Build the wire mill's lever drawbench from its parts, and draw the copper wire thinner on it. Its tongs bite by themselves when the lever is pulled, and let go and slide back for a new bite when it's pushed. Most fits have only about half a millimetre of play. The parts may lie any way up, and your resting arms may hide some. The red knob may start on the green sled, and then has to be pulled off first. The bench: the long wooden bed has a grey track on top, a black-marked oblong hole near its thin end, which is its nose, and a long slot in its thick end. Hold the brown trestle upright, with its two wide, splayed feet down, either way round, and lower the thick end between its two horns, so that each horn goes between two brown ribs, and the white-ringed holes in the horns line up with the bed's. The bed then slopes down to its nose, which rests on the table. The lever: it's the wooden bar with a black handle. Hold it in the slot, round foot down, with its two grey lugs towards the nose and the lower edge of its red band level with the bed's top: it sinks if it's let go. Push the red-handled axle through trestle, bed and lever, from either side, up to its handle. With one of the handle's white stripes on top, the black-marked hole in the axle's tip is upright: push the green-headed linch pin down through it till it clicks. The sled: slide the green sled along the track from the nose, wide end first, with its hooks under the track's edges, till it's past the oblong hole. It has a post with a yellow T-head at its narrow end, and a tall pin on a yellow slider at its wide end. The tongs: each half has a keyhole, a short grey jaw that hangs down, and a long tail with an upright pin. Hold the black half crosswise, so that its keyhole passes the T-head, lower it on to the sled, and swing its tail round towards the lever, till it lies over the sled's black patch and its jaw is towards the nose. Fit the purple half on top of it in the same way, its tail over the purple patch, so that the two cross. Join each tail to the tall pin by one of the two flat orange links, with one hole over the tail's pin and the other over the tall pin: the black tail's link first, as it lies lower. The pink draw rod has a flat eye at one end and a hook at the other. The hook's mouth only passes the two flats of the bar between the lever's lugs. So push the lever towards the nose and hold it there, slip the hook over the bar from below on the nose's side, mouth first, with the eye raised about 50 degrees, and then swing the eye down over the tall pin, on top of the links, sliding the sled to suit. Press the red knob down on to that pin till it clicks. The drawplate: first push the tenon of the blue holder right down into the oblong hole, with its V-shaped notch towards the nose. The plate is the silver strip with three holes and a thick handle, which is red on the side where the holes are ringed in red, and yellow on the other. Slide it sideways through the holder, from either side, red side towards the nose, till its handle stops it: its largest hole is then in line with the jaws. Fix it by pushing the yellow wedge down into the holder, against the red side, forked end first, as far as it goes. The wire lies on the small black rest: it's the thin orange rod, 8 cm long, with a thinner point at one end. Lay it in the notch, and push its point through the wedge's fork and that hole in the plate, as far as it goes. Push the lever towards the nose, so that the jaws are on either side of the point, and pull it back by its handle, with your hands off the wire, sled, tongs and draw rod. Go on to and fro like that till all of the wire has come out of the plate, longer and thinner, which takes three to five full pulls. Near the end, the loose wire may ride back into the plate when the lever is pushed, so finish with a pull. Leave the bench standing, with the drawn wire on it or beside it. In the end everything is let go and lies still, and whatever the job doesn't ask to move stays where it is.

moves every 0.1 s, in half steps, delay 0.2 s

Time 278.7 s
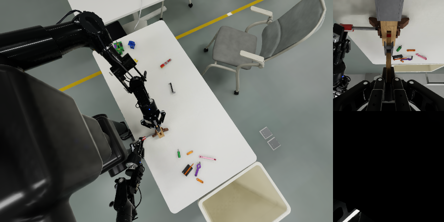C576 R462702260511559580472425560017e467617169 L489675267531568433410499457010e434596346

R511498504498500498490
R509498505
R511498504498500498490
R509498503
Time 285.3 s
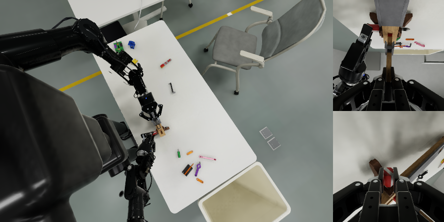C576 R478702267517573566465442573018e477616176 L487676275538544418410498457014e425604348

L502502502500500500535
L502502502500498500522
L502500502500498500511
hold
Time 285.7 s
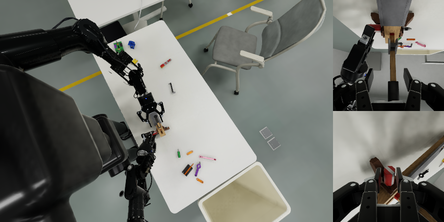C576 R479702267518573566465442574027e477616176 L486676274537544418409498458061e425604348

hold
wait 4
R496488488 L494492515
R492474477 L486484530
R495470464495494497500 L481482545508500501500
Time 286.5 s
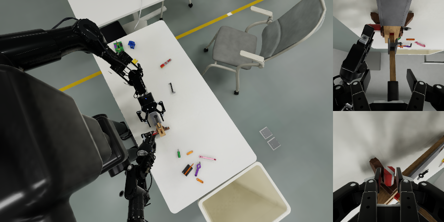C576 R478702267517573566465442573027e477616176 L486676275538543418410498457071e425603348

R500470462493488493500 L478482554515500504500
R511476464490482489500 L473490563521500505500
R521482466488478486500 L470496569527500506500
R520488475490482487500 L476498556523500507500
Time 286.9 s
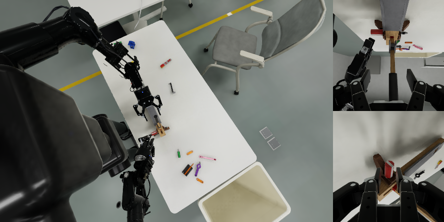C576 R477696261515575565459445573027e480611171 L482673284536550421410498457071e421597354

R523490478490484489500 L480498556521500505500
R525490476490482489500 L473502561521502505500
R531490475490480487500 L470504567523502507500e490448516
R532492473490480487500 L470504567521500507500e492448513
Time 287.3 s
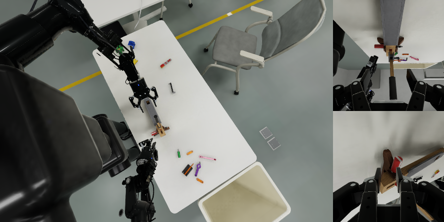C576 R480694255512578561445454570027e484605168 L476674296533564431410501457071e417588359

R535494475490480489500 L474500567521500503500
R537494474490480489500 L472502567521500503500
R526496484495488493500 L482502539512500502500
R530498481495488493500 L482502539511502504500
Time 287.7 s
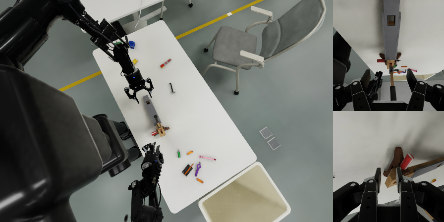C576 R485693250509582557432463563027e489600167 L469675310530576441409503458071e415579362

R533502477491482491500 L474506553515502506500e500468502
R544500473490480487500 L470510569519500505500e498464502
R543500475492478489500 L473504565517502504500
R544502473490478489500 L473506565517502504500
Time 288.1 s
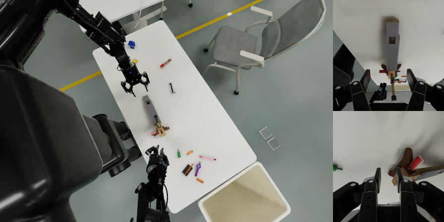C576 R490693246506584554423470556027e491595167 L463677320526582450409503458071e412575363

R547504475490480489500 L469508565517500506500
R530500485495488493500 L482504539510500502500
R528502486495488493500 L482504539510500502500e510478497
R532506481493482493500 L476508554515502504500e514474496
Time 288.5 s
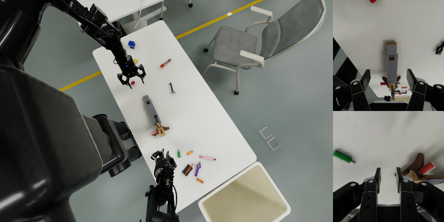C576 R497694241504587550414477546027e494592167 L458679331523588458409504460071e410571364

R545508477493480491500 L475508564517504504500
R543508479493478491500 L475508562517502504500
R542510482493478491500 L469512563517500506500
R540510486493478491500 L469512565517500506500e512486496
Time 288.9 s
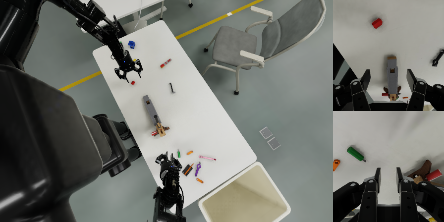C576 R503695237501589546407484534027e496590169 L451681343519593468408505461071e411567363

R535510489493478493500 L470512567517502506500e517486493
R531510491493478495500 L475510562517504506500
R529512492495478493500 L475512560515502506500
R528512496497480492500 L469514563515502506500
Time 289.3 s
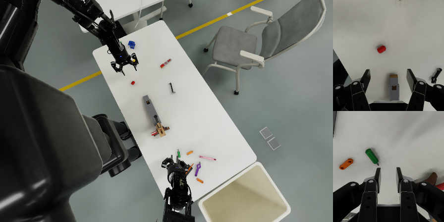C576 R509698233499591541403489521027e498589172 L445683356515596478408505461071e412565363

R522514497495482495500 L465516564517502506500e523500492
R520512499495482497500 L465516562517500506500e531502491
R510506502498490498500 L489508532509502505500
R510506502499492496500 L491508534509502503500
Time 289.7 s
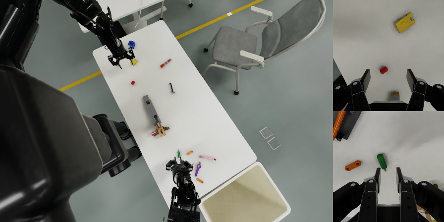C576 R514700231497593537400494507027e500589176 L438686369511599490408506462071e413565363

R508510501497488496500 L477514550513504506500
R510510500497486496500 L463518562517502508500e527518492
R511508504498488498500 L465520560517502508500e535520489
R509510503498490498500 L472520557518504509500
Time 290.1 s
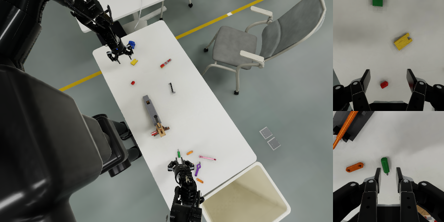C576 R517703230495594534400496498027e501590179 L433689381506600501407506464071e416567362

R507508505499488496500 L474522556517502508500
R505506503500490498500e510498523 L467524560518502509500
R505506503500494498500e510496523 L463524560520502511500e525542488
R509504507499494496500 L464524558520502511500e528546484
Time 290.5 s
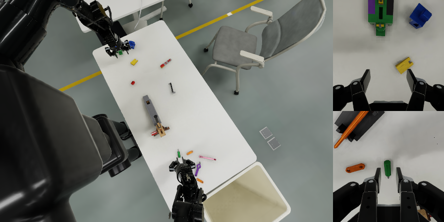C576 R518705229494594532401497490027e502591182 L427692394501599514406506466071e421572360

R505502507 L484518529511504506500
R503500504 L484518529511504506500
R502500502500498500500 L478520540517502508500
L474522540518502509500
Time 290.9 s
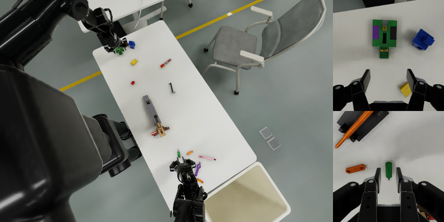C576 R519706230494595532401498487027e503591185 L421695405496596526406505467071e424579358

R503500504 L480520527511502508500e508540487
L483518523511500506500e510536484
Re506494511 L490518516509502505500
Re506494513 L492516511509502505500
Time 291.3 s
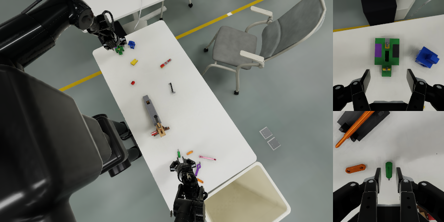C576 R519706230494595531401498486027e503591185 L417698412491593536405503468071e424585357

R503498504 L492512511507502505500
L493510507505502505500
L493508509507500503500
L493510507507500503500
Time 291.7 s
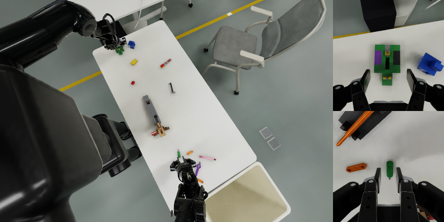C576 R519705230494595532401498486027e503590186 L415700416489590542405503469071e424591355

L493510507505500503500
L496510503
L498506500
L499504496
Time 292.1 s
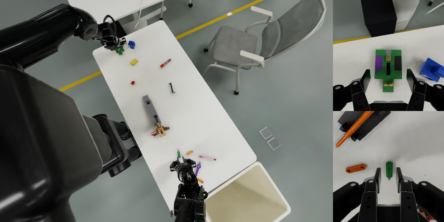C576 R519706230494595531401498486027e504590186 L414701419486587547405502469071e424594354

L501502496
L501502496
L501502496
L502502498
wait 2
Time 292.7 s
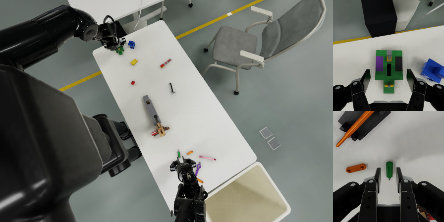C576 R519706230494595531401498486027e504590187 L413702419486587547405501469071e423595354

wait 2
R498504500500498500500 L498506498
R496508503 L498512500
R496512503 L496516501
R496510501 L496510501
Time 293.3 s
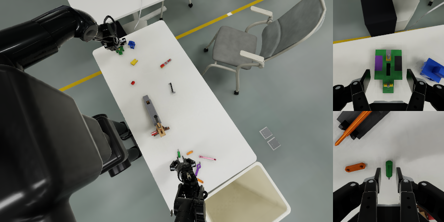C576 R519706230494595532401498486027e504590187 L414702419486587547405502469071e423595354

R498510500 L494510501
R500510502 L497510505
R498512502 L497512505
R498512502 L497512505
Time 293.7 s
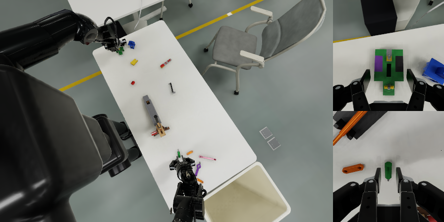C576 R518707231494595532401498485027e503592188 L413704419486587547405502469071e422598353

R498514502 L495514505
R498510502 L494510503
R498510502 L494510503
R500512502 L497510505
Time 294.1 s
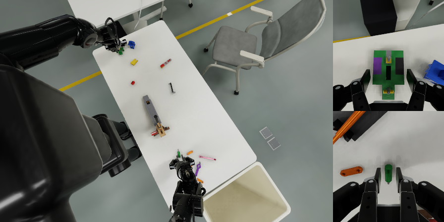C576 R518710232494595531401498485027e503594189 L413707420486587547405502469071e419602352

R500508502 L497508505
R500506500 L497506505
R502508500 L499504508
R502506500 L499502506
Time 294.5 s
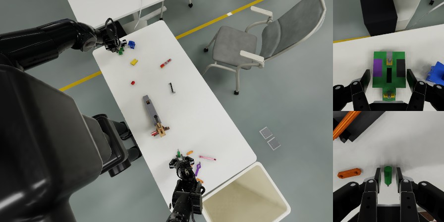C576 R518711232494595532401498485027e502596191 L413708421486587547405501469071e417605351

L496502503
hold
hold
R500500498500500500478 L500500498500500502475
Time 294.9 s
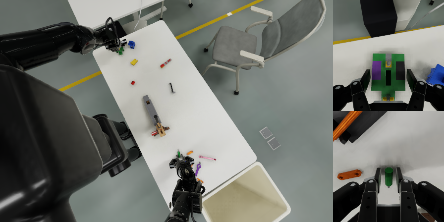C576 R518712233494595531401498485027e502596191 L413709422486587547405501469071e415608350

R500500498500500500478 L500500498500500502475
R500500498500500500488 L500500502502500500483
R500500498500500500494 L500498502502500500489
R500500498500500500494 L498500500500500500488
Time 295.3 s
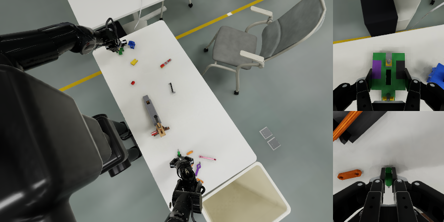C576 R518712233494595532401498485013e502597191 L413709422486587547405501469059e415608350

R500500498500500500494 L500500500500500500488
hold
hold
hold
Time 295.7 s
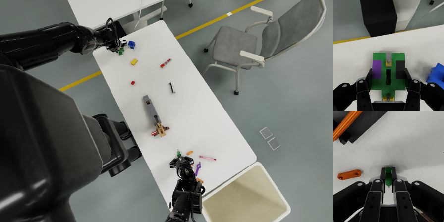C576 R518712232494595532401498485013e502596191 L413709422486587547405501469059e415607350

hold
R500482500 L500482500
R500464500 L500464500
R507460503501508504490 L504454499498492498490
R507466503503518506490 L507460495495484495490
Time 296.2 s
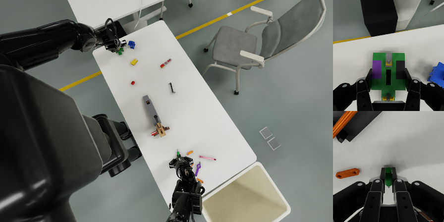C576 R517711232493595532401498485013e502596191 L412708421486587547405501469059e416606351

R503474508505528509490 L508470483491472493490
R499480506504532514490 L506474475489466492490
R495482507504534516490 L513478468491464491490
R493482509506534515490 L513478466491462493490
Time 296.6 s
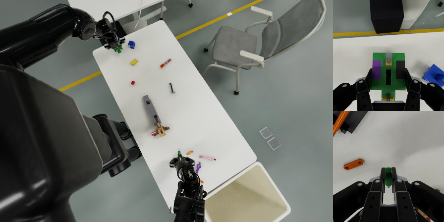C576 R518704234493593535400492500013e503591186 L412701418482590539410502455059e421594355

R494484511504534516490 L519480463491462495490
R494484511505534518490 L519480463493464497490
R492482515507532517490 L522484458493464497490
R492484515505532518490 L524484456493462497490
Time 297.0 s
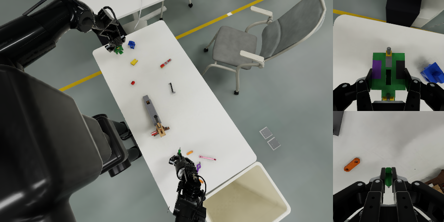C576 R516700237491591541405480524013e503590182 L414697409476593528426501433059e423588357

R491484518505534519490 L524486456493462497490
R491484518505532519490 L526486456496462499490
R490486516505532519490 L526488456496462501490
R489486520505532519490 L529490453496464499490
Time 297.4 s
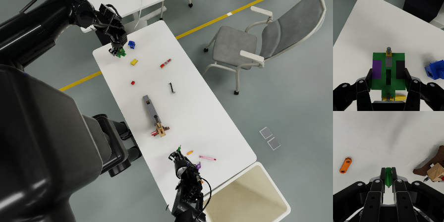C576 R514696241490588547417466544013e501590180 L419694400472595516448499415059e425584357

R487488520503532520490 L530492455498464498490
R487486522503530522490 L527492453498462500490
R487486522505530521490 L529492453498462500490
R489488522505530521490 L530492455498462500490
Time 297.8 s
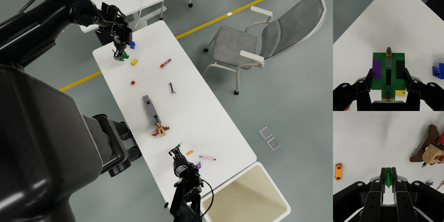C576 R512693246489585552435454561013e500591178 L424693390469595506474497404059e427583356

R485490522504530524490 L530494455498462500490
R485490524503530522490 L530494455498464500490
R488494516504516514490 L518496475500480500490
R488496514504514512490 L515498480500482500490
